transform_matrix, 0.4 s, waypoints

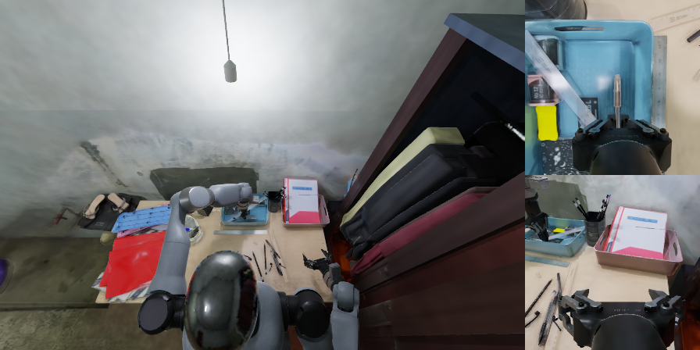R 292 -346 141, 78 21 -59, 25 -97 -2, 102. L 537 23 29, 0 0 -100, -100 1 0, 8. Camera -62 -65 1238, 62 -2 -79, 0 -100 2
right matrix: 0.577 0.247 0.779 0.292 0.134 -0.969 0.208 -0.346 0.806 -0.016 -0.592 0.141; gripper: 0.102
left matrix: -0.010 -1.000 -0.002 0.537 -1.000 0.010 0.002 0.023 -0.002 0.002 -1.000 0.029; gripper: 0.008

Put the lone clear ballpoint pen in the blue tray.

left matrix: -0.005 -1.000 0.000 0.538 -1.000 0.005 -0.001 0.023 0.002 0.000 -1.000 0.022; gripper: 0.000
